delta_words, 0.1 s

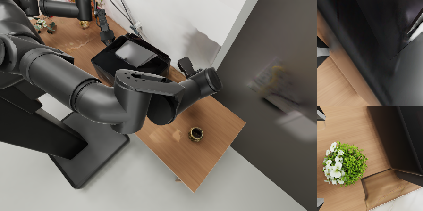R 150 689 391, -17 94 30, 87 0 49, 106. L -261 785 739, 18 81 -55, -95 -1 -32, 0. Camera 863, 4 90 43, 100 -4 0

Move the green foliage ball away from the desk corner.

R right 9 down 1 tipnear 1 open 1 L right 4 up 1 near 5 tipright 1
